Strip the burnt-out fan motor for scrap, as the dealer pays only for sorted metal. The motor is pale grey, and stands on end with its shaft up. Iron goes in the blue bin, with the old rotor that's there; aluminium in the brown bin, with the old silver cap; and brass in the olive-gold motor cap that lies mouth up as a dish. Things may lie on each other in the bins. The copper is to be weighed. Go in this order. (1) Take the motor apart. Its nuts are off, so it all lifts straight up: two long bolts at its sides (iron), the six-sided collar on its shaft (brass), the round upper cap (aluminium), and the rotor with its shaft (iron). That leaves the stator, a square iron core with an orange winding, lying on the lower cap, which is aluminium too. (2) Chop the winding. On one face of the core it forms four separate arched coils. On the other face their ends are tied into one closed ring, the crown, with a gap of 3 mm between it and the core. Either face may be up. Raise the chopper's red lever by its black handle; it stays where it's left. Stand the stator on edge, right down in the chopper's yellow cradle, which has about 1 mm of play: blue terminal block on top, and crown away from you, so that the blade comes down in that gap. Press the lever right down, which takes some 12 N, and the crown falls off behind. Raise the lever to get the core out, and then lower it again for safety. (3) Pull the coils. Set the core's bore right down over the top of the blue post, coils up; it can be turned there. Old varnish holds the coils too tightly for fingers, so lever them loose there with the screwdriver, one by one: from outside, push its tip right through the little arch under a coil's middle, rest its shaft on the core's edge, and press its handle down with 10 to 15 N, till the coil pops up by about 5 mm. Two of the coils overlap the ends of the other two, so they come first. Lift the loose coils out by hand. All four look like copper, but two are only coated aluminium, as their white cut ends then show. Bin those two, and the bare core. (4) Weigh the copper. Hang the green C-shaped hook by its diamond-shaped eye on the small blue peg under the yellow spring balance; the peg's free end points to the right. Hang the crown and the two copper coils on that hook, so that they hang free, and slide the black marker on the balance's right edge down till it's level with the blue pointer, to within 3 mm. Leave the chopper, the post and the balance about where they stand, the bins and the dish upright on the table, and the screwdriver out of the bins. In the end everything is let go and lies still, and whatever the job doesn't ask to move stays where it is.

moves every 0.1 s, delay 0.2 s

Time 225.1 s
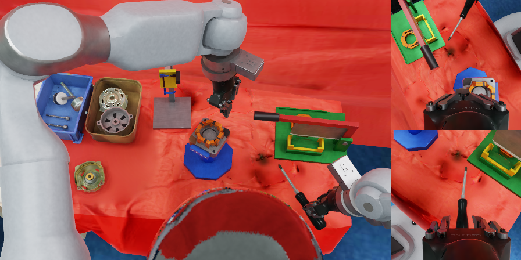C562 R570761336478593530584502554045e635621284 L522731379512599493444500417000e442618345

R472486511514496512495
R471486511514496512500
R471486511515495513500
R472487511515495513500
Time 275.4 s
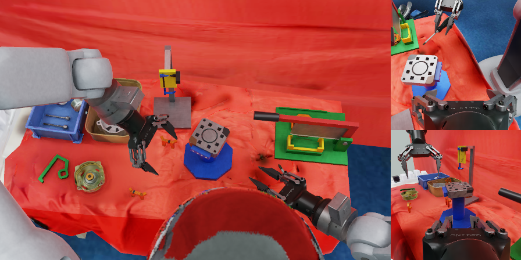C562 R536745350430533564567500574035e643651280 L490737356550583477457501410101e408610327

L524499521502503503500e533496516
L520500521502502503500
L517501519502501503500
L514501515
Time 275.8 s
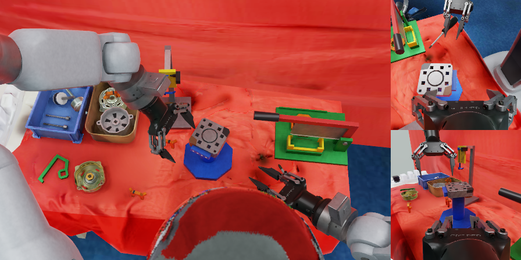C562 R536745350430533564567500574035e643651280 L499737364546586477453501412101e419609333

L508500509
L505501508500501501500
L506501508
L508500508501501501500
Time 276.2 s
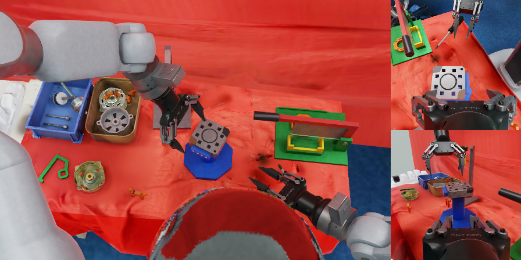C562 R536745350430533564567500574035e643651280 L503737368544587477452501412101e425610336

L506500507
L505500505
L503501504501500501500
L503501504
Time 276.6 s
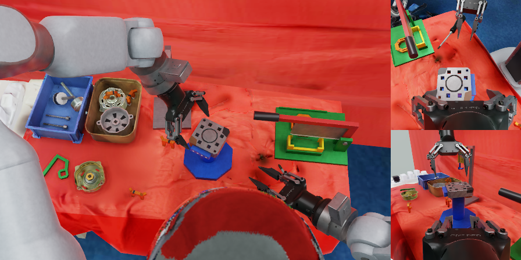C562 R536745350430533564567500574035e643651280 L506737371543587477451501413101e428610338

L504500504
L504500504500501501500
L503500503
L502500502
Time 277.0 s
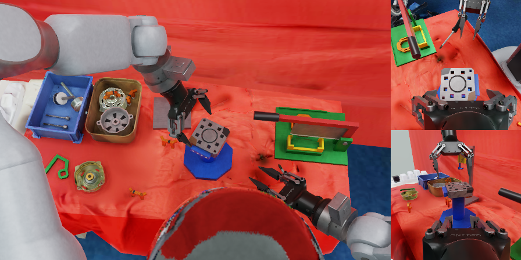C562 R536745350430533564567500574035e643651280 L507737372542588477451501413101e430611339

hold
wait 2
L503510497
L507519495
L507521493
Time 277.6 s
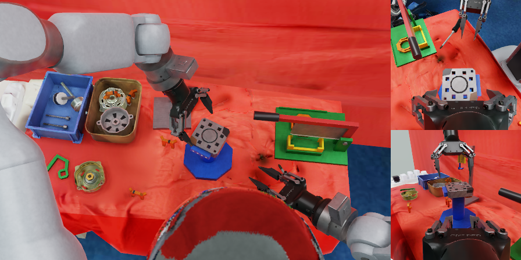C562 R536745350430533564567500574035e643651280 L508738373542588478451501413101e431612340

L507518494
L506514495
L505512496
L503507498500500500460
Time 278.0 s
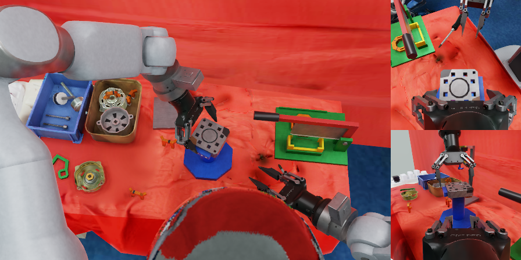C562 R536745350430533564567500574035e643651280 L511746370541588477451501413101e434615342

L501502499500500500460
L500500501500500500460
L500500500500500500460
L500500500500500500460
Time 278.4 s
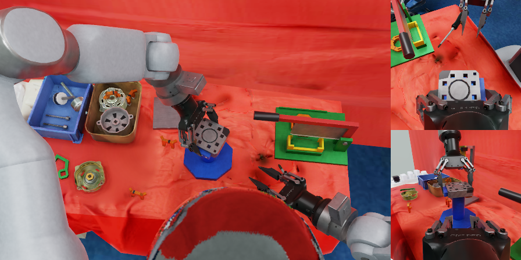C562 R536745350430533564567500574035e643651280 L512748370542588477451501413091e435616343

L502493499
L504487497
L504470497
L503456498
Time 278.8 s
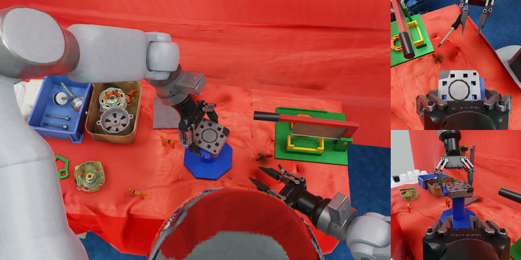C562 R536745350430533564567500574035e643651280 L512746370541588478451501413091e434615342

L503468498
L504487502
L502497500
L502497501
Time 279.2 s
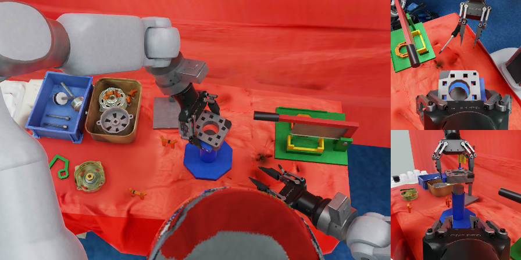C562 R536745350430533564567500574035e643651280 L512736369541588477451500413091e433609339

L502496501
L502497501
L502497501
L502497501
L502497501
L502497501
L502497501
L501498501
hold
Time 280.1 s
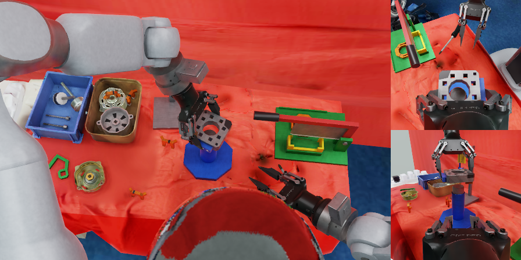C562 R536745350430533564567500574035e643651280 L513735369541588477451501413091e432609338

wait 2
L486499500500496501490
L471499500500491501490
L462501499500489502490
L464502495500491502490
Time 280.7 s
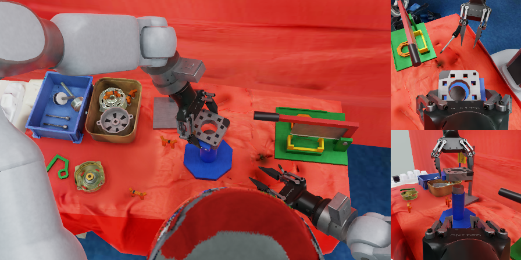C562 R536745350430533564567500574035e643651280 L507734370543588481456501410091e428608336

L466501496500492501490
L465502499500492501490
L464504501500492502490
L465503501500493502490
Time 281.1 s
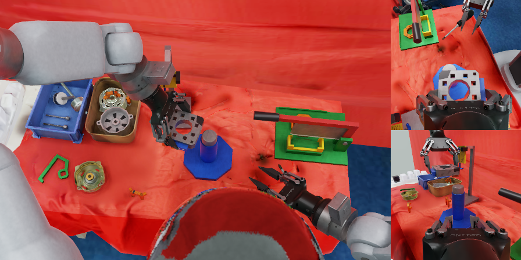C562 R536745350430533564567500574035e643651280 L493734370543589486469501405091e417605330

L465504502500494502490
L466504504500494502490
L465505505500495501490
L465505505500496501490
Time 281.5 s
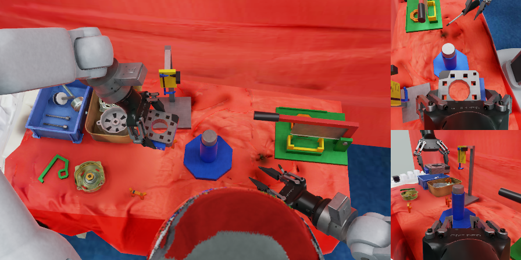C562 R536745350430533564567500574035e643651280 L479736372543590491478501402091e409605325

L465506508500496502490e493499494
L466506510500496502490e496499496
L465506511500497502490
L464507511500498502490
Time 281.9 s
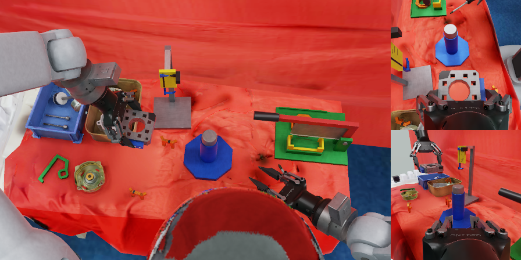C562 R536745350430533564567500574035e643651280 L465737374542591493484500401091e404606321

L465507513501498502490
L465508513
L465510511500498502490
L465510513
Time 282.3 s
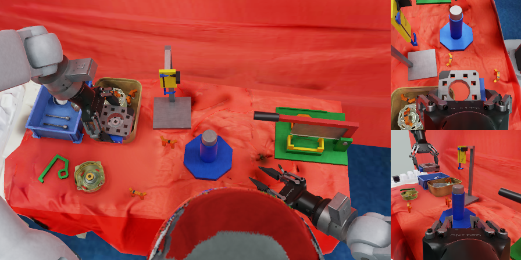C562 R536745350430533564567500574035e643651280 L451740379541591495485501401091e400608320

L466510513
L465510515500500502490
L465511515500501503490e504510510
L467511516500501503490e505511511
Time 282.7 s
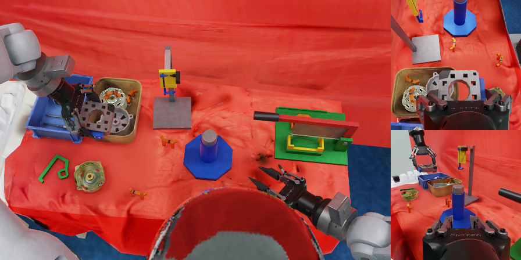C562 R536745350430533564567500574035e643651280 L438743384540592495486500401091e399612322

L467511517500502503490
L468511518
L468511520501502502490
L467511519501503502490
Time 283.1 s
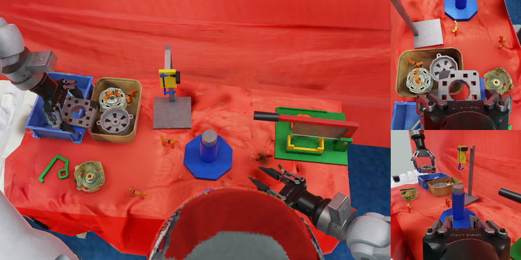C562 R536745350430533564567500574035e643651280 L426747390537593494483500401091e399618326

L470510519501503502490
L475509517501503502490
L481508514500503502490
L489504509
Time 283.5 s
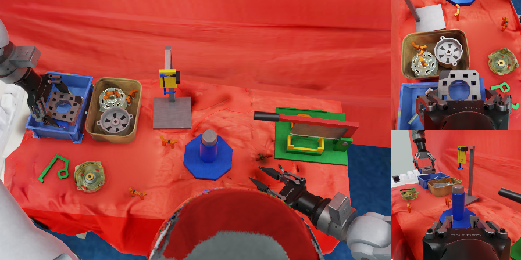C562 R536745350430533564567500574035e643651280 L415751396536593493478501402091e400626330

L490504508
L491505507501502501490e497513502
L490505506e496514501
L492503506
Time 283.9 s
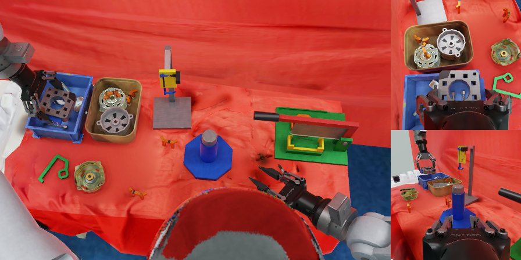C562 R536745350430533564567500574035e643651280 L410753399534594492475501403091e401631333

L493504505500501501490
L494504503
L496503503
L495503503
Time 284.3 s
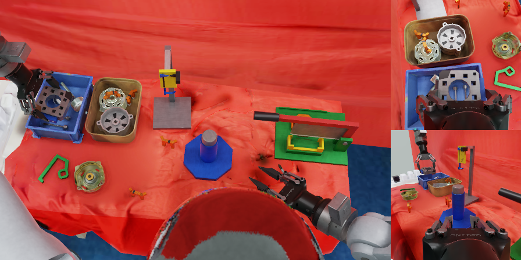C562 R536745350430533564567500574035e643651280 L408754401534594492474501403091e400634333

L495503503499501501490e497511500
L496503503e496511500
L498502503
L497501501
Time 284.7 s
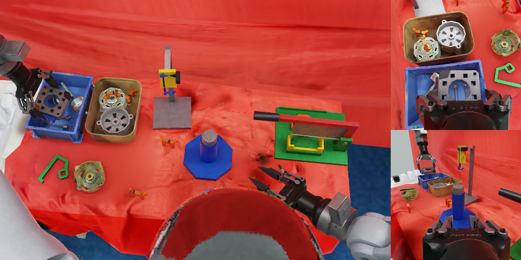C562 R536745350430533564567500574035e643651280 L407754402534593491473500404091e400637333

L497502499
L498502499
L499502499
L499502499
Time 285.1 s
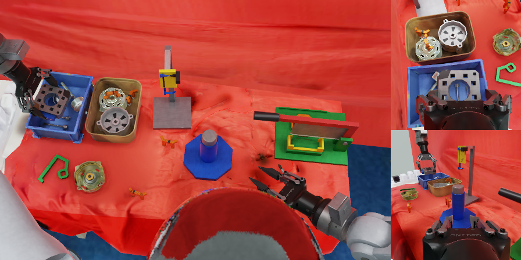C562 R536745350430533564567500574035e643651280 L406754402534594491474500404091e400638333

L499502499
L499502499
L499502499
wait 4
L500510500
L500519500
L500520499
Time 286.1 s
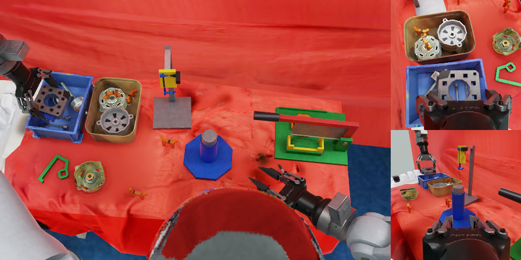C562 R536745350430533564567500574035e643651280 L406756403533594491474500404091e400639334

L500515502
L501507503501500500514
L501501502501500500509e496502498
L501499500501500499507e496501497
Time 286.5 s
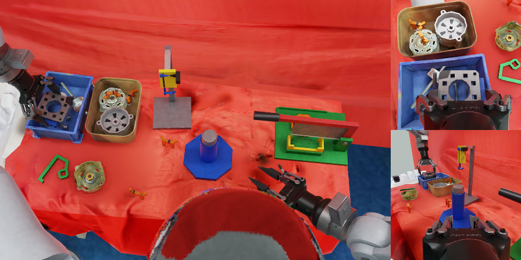C562 R536745350430533564567500574035e643651280 L406763402533594491474500404092e401643335

L500502496
L499502496
L500502497
L499502497
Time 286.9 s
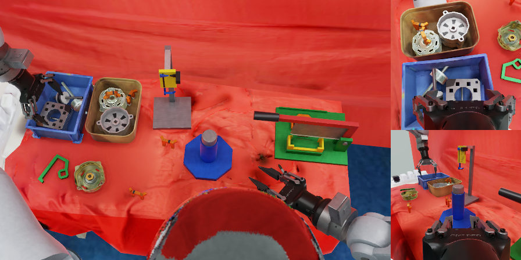C562 R536745350430533564567500574035e643651280 L406762403534594492474502404099e401643335

L499490497
L499477497
L499461497499500500460
L500452495499501500460
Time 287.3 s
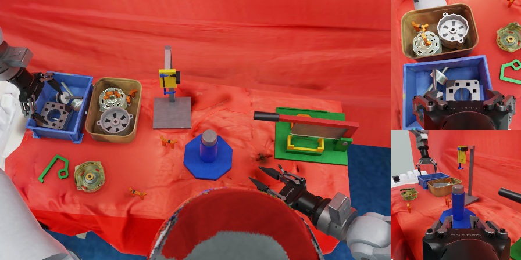C562 R536745350430533564567500574035e643651280 L406757404534594493474502404099e400640333

L500471497500501500460
L500494497499500500460
L499505493498500501467
L499503496499500501480
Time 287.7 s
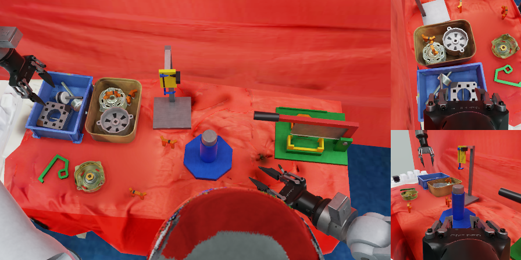C562 R536745350430533564567500574035e643651280 L406744403534594492473502404045e398633330

L500502497499500500493
L500502497
L500503497
L500503497
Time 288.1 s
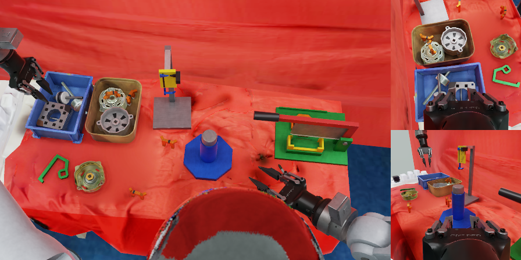C562 R536745350430533564567500574035e643651280 L406744403534594492474501404025e397633329

L500503497
L500503497
L500502497
L500502497
L500502497
L500502497
L499502495501494496500
L498502494502487493500
L496504489502484492500
L500505488503485491500
L500507485503486490500
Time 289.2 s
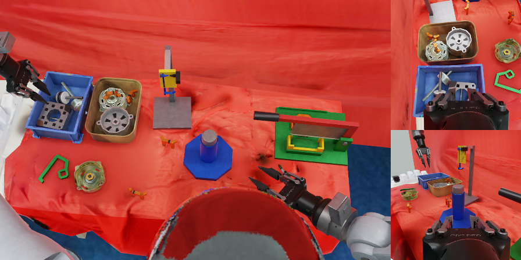C562 R536745350430533564567500574035e643651280 L405745402541591501489506401025e391633323

L499508482502486491500
L500509480502485491500
L501510479502486491500
L500513474502486491500
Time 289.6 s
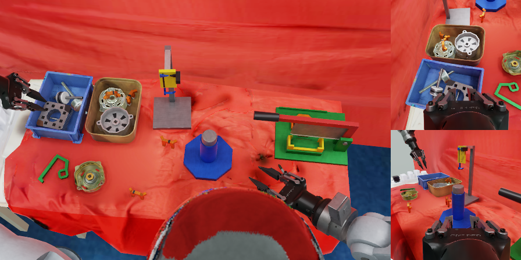C562 R536745350430533564567500574035e643651280 L403747398551584517513512402025e379635309

L500513474503485491500
L501515471503486490500
L503515472503486490500
L503514474503485490500
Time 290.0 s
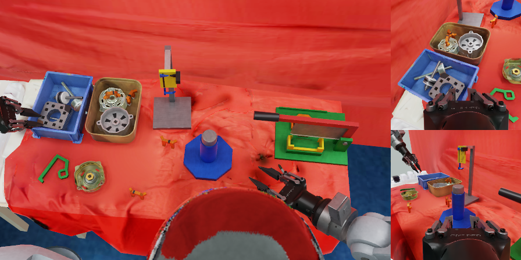C562 R536745350430533564567500574035e643651280 L400753387555577533536513408025e370648286

L507509478505485488500
L501506478505486490500
L499512473503486491500
L498514472503485491500
